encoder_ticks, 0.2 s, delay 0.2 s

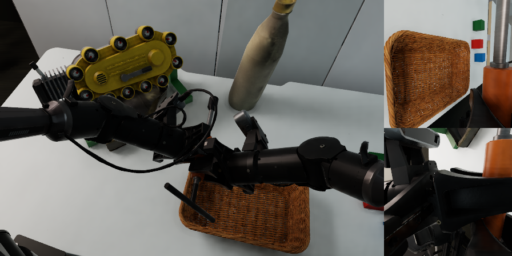R joints 35 88 -46 80 36 -24, 221 20 223, 9 83 -54, 0 -55 -84, 24. L joints -30 90 -46 -82 36 31, 261 10 216, 18 -78 -59, -3 -61 79, 23. Camera -54 -6 715, 60 9 -79, 18 -98 2
2441,3045,1528,2963,2454,1772,24,1708,3069,1522,1118,2458,2395,23

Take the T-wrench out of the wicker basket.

2442,3046,1527,2960,2453,1779,56,1707,3066,1526,1111,2455,2401,0
